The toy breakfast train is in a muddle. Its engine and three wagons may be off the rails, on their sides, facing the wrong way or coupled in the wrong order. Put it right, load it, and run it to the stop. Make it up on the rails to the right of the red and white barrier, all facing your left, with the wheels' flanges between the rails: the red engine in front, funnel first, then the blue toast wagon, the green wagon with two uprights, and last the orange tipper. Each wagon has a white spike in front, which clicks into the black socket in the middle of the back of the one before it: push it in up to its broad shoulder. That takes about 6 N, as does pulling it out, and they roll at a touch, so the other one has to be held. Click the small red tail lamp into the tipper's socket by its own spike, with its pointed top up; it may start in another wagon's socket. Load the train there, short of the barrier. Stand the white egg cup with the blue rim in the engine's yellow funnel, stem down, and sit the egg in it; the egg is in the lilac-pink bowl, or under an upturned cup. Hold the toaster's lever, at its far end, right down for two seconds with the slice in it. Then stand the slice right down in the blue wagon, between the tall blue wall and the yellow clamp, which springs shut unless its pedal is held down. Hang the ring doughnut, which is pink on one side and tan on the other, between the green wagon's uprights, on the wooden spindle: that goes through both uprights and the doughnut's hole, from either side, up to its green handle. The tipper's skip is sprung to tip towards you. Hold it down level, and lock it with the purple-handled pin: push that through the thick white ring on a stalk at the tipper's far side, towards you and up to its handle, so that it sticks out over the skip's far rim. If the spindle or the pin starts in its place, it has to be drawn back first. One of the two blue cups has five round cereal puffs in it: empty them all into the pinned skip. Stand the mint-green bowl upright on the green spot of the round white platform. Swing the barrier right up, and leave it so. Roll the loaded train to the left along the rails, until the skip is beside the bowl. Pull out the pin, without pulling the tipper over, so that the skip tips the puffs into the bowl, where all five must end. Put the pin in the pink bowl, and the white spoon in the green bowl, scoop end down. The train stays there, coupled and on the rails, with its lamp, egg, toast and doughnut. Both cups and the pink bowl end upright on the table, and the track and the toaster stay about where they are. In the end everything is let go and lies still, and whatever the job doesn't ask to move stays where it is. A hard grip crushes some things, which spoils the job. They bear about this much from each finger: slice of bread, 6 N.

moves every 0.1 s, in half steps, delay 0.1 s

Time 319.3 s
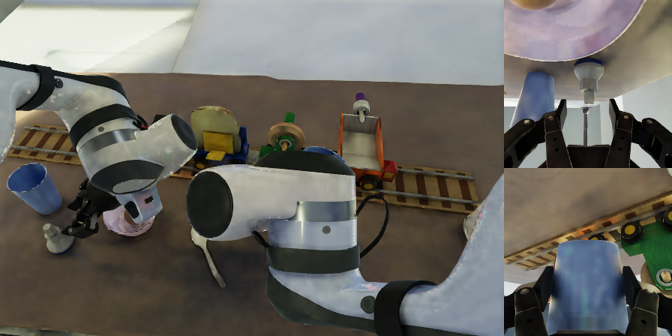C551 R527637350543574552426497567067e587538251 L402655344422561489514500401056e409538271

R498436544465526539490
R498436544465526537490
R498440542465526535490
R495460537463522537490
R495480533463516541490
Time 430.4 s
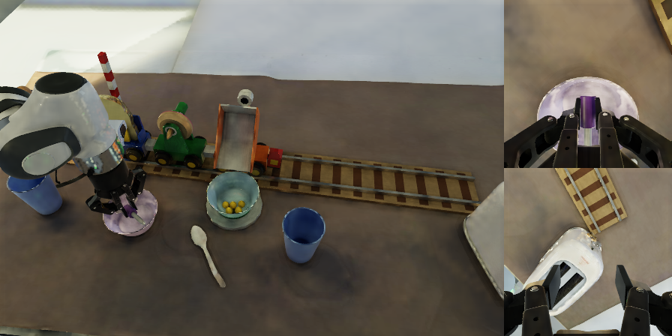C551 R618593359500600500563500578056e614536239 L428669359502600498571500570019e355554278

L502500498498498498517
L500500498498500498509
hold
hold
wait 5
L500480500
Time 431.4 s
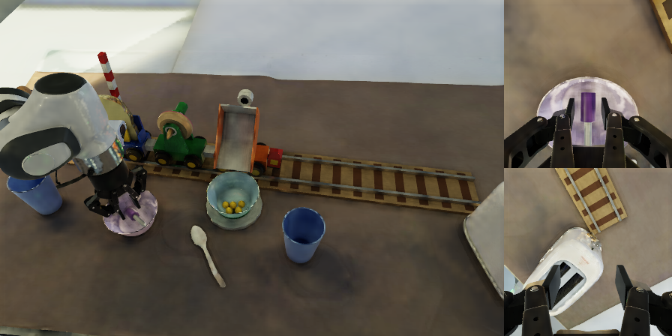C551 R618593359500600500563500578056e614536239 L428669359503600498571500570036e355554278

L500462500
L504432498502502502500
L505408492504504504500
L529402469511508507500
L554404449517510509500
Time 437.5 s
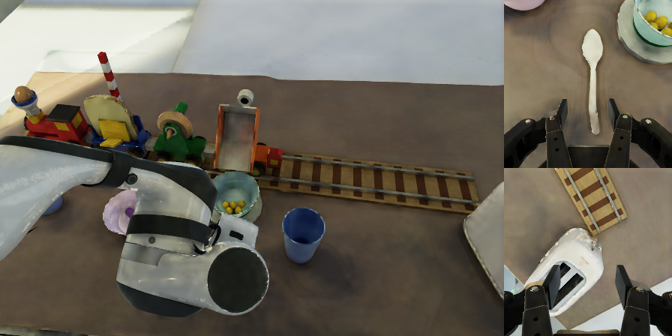C551 R618593360500600500563500578056e614536239 L476671325478588542589501546054e404537268

L507522513
L507518513
L509516513
L507514511
L507508507
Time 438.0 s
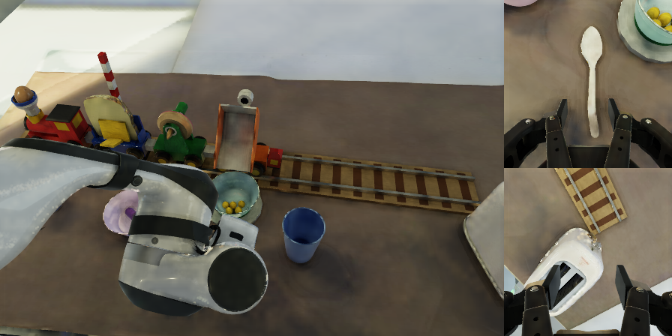C551 R618593360500600500563500578056e614536239 L476673326479588541589500546054e406537268

L507504507
L508500505
L508500505
L508500505
L508500505
L508500505
L508500505
L508500505
L506500505
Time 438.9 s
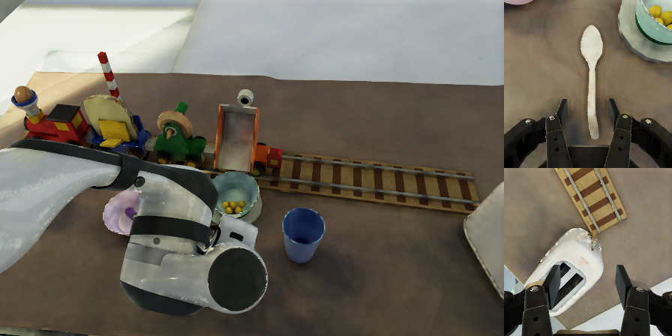C551 R618593360500600500563500578056e614536239 L476674326479589541589500546054e407537268

L504500504
hold
hold
hold
hold
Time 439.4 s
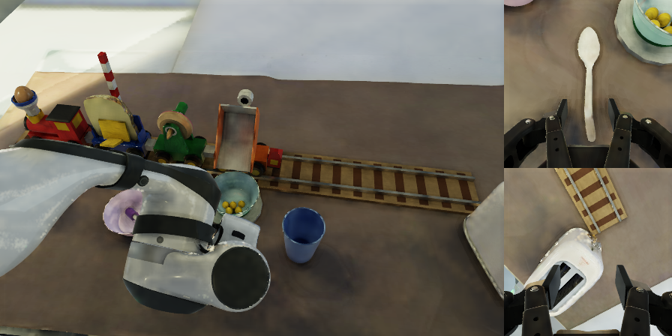C551 R618593360500600500563500578056e614536239 L476674327478588542589500546054e408538268

hold
L502500498500500500460
L502500498500500500460
L502500498500500500460
L500500498500500500463
L500500498500500500478
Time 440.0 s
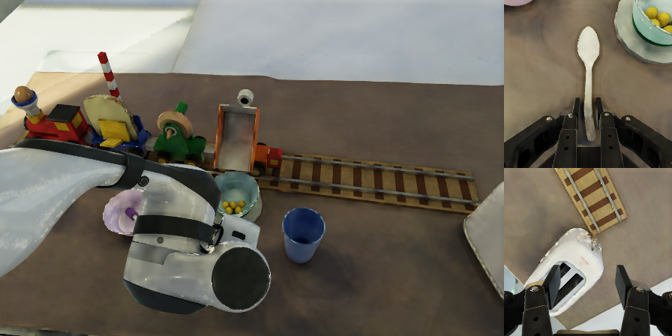C551 R618593360500600500563500578056e614536239 L477674327478588542589500546018e408538268

L500500498500500500487
L500500500500500500492
L500500500500500500492
L500500500500500500492
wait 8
L500478500
L500458500
L503420506494498499492
L503386506490498495492
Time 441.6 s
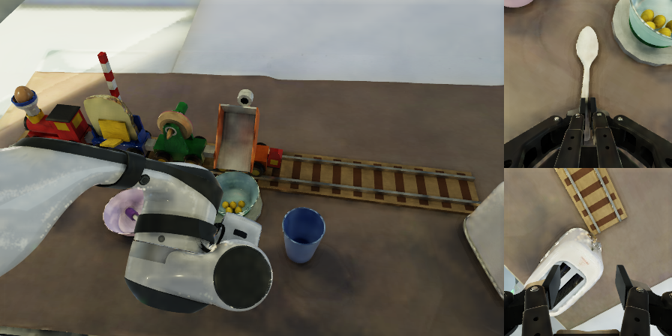C551 R618593360500600500563500578056e614536239 L478672328478588543589499546008e407538268

L509360511477498490492
L513350513464498483492
L520376524460500481492
L527408536460500481492
L531440537463500485492e507500507
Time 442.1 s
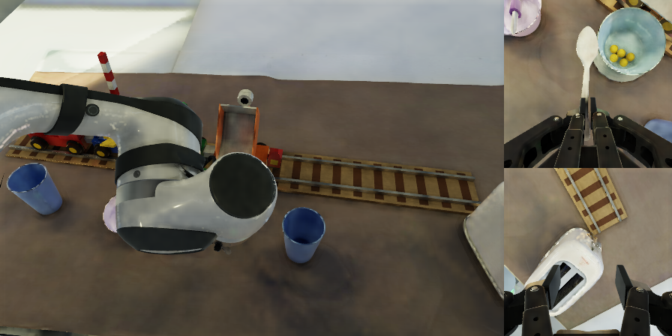C551 R618593360500600500563500578056e614536239 L483650336485593533588498548008e396538270

L542470541467500489492e552498504
L550486548469500491492
L555498555473500494492
L546504542482502498492
L543518536488502497492
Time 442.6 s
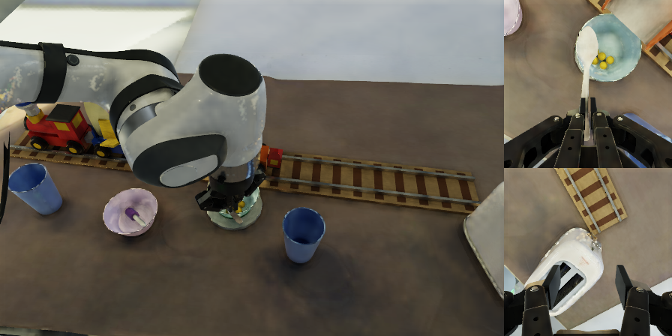C551 R618593360500600500563500578056e614536239 L488644346493599514587499550008e401538271

L540528525488502497492
L534530519488502495492
L523532514490502495492
L518528504492502495492
L514526497494504495492
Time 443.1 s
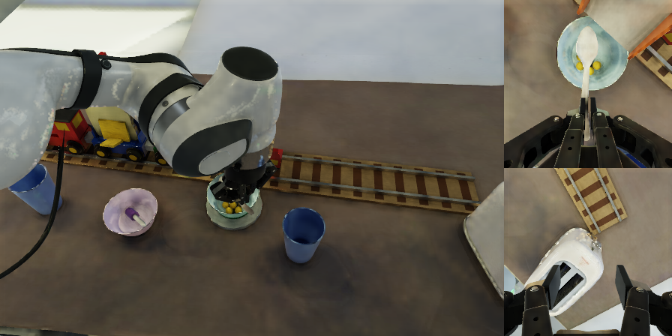C551 R618593360500600500563500578056e614536239 L493649352493599511586500550008e415539271

L511522491494504495492
L509516489492502495492
L507518487492502495492
L507520487492502495492
L505524490492502495492
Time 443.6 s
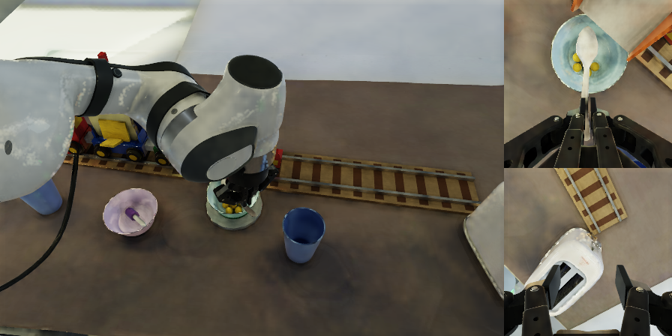C551 R618593360500600500563500578056e614536239 L494652352493599511586501550008e418539270

L505520488492502495492
L505516488492504495492
L505512488491504493492
L505510488491502493492
L503508488491502493492
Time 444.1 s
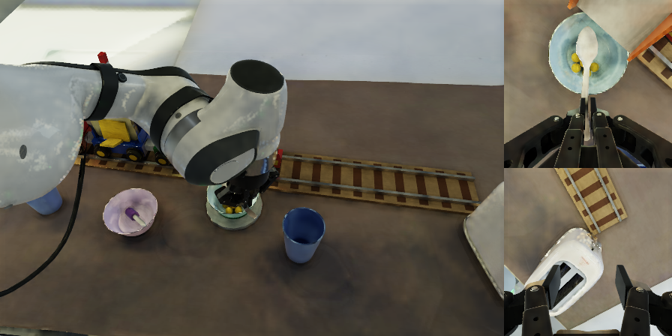C551 R618593360500600500563500578056e614536239 L494654353493599511587501550008e420540270

L503508486491502493492
L503508486491502493492
L505508486492502495492
L505508486492502495492
L505508486492502495492
L505508486492502495492
L505508486492502495492
L501508488494502495492
L499506492
L498504496
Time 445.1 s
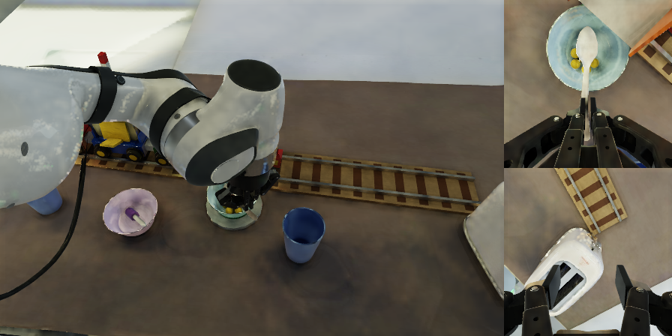C551 R618593360500600500563500578056e614536239 L495654351494599509587501549008e420540270

hold
hold
hold
L500500500500500498522
L498500500500500498522
L498498498500500498522
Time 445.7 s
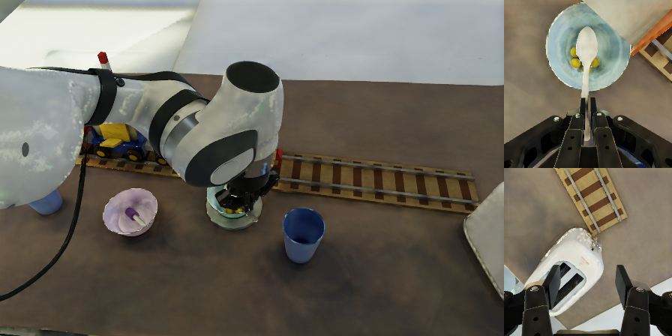C551 R618593360500600500563500578056e614536239 L495655351495600508587500549013e420540270

L498498498498500498512
hold
hold
hold
hold
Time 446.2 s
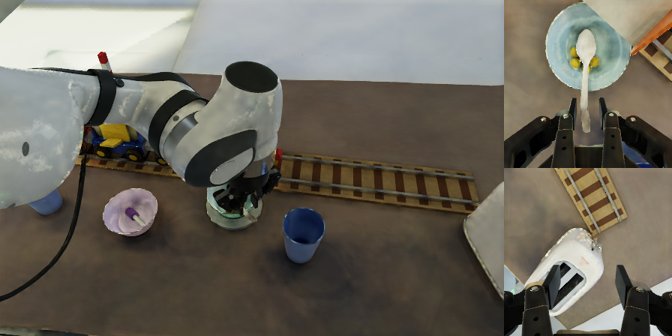C551 R618593360500600500563500578056e614536239 L495655351495600508587500549031e420540270

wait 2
L500498498
L501476494
L503454494
L489424491
L473398490
L425394494
L383400498500498500500
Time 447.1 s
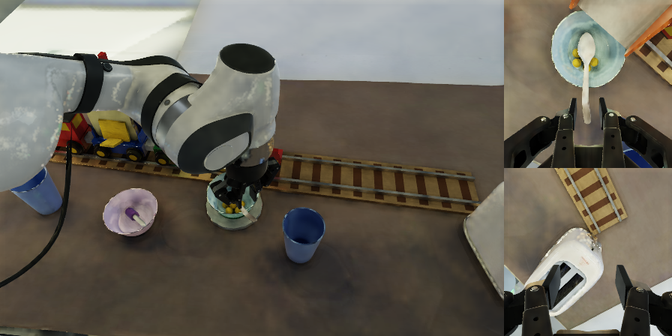C551 R618593360500600500563500578056e614536239 L493647352496600507588500548031e413539271

L347412499498498498500
L329422497497498494500
L325430491497498494500e303524469
L326432489497500494500e319534451
L327432491
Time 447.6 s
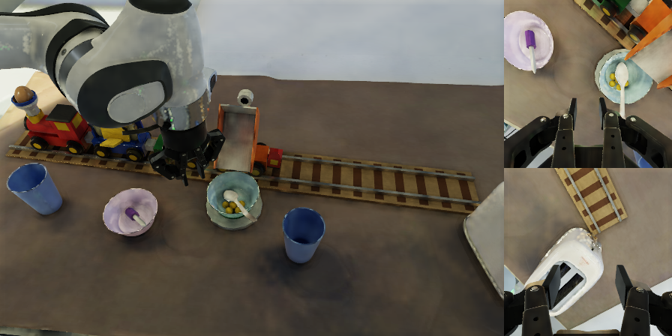C551 R618593360500600500563500578056e614536239 L466633354496600504587501550031e386540270

L327434497502502498500
L329436499
L329436501502500500500e397546429
L329436501e415544425
L328436503502500502500
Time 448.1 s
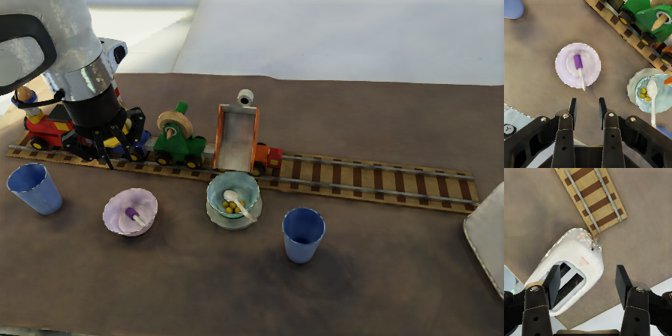C551 R618593360500600500563500578056e614536239 L435621355500600500587500549031e363546260

L330436507
L336436510
L352440511502500504500
L368448511e479520470
L393460511e488512479
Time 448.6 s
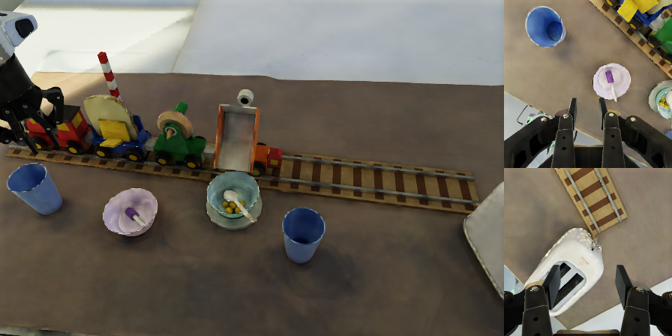C551 R618593360500600500563500578056e614536239 L406611356503600500587498549031e354552249

L409468510501498508500
L438478507501498508500
L460486505501498510500
L474492506501498510500
L476494504501498510500
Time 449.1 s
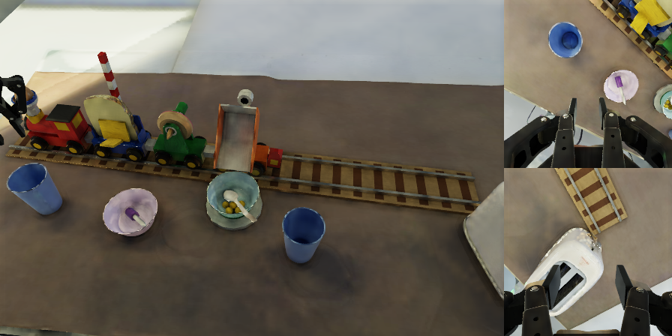C551 R618593360500600500563500578056e614536239 L395607357504600499587497548031e354553245

L478494506501498510500
L478494506503498510500
L478494506503498510500
L478494506503498510500
L478494506503498510500
L478494506503498510500
L484494503501498506500
L492492501
L498494500
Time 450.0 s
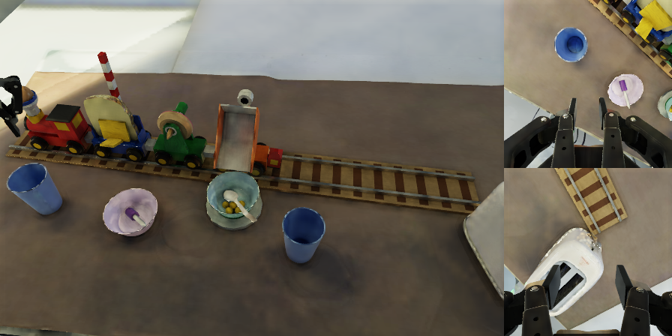C551 R618593360500600500563500578056e614536239 L392607357500600500587500548031e354553245

L500494502
L502496502
L502496502
L502496502
L502496502
L502498502
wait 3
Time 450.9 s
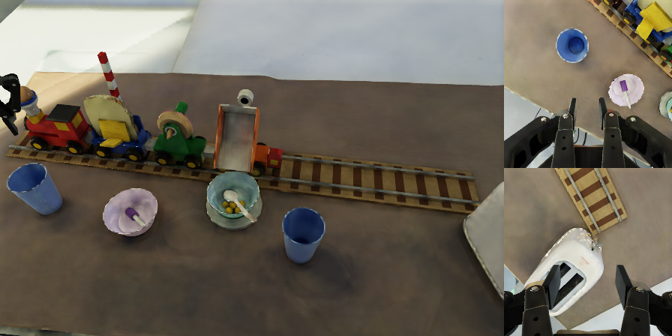C551 R618593360500600500563500578056e614536239 L392606357500600500588500548031e353553246

hold
hold
hold
hold
hold
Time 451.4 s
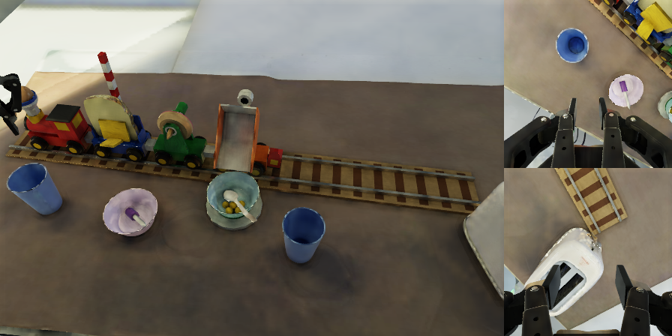C551 R618593360500600500563500578056e614536239 L392606358500600500587500549031e353553246

hold
hold
hold
hold
hold
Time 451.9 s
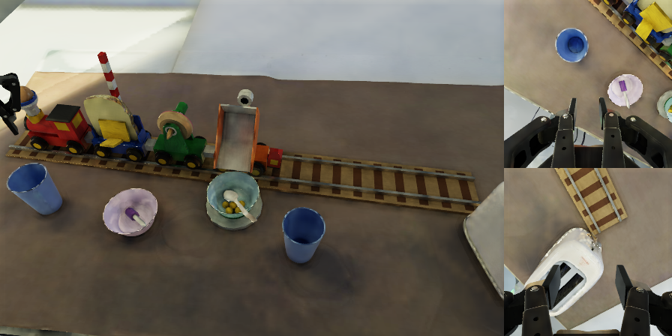C551 R618593360500600500563500578056e614536239 L392606357501600500587500549031e353554246

hold
hold
hold
hold
hold
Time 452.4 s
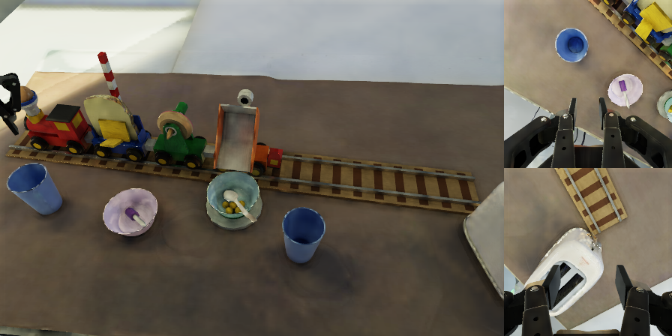C551 R618593360500600500563500578056e614536239 L392606357501600500587500549031e353554246

hold
hold
hold
hold
hold
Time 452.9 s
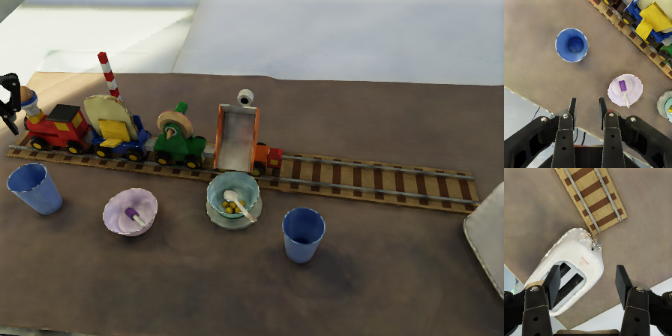C551 R618593360500600500563500578056e614536239 L392606357501600500587500549031e353554246

done
